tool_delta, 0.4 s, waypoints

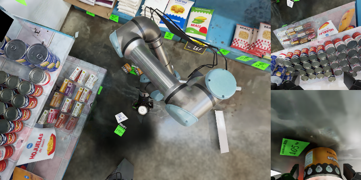R 47 1314 68, -5 77 -64, 100 0 -8, 88. L -406 423 -144, -37 88 30, -64 0 -77, 88. Camera 1340, 0 99 17, 100 0 0

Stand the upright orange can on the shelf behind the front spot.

R500501501500500500460
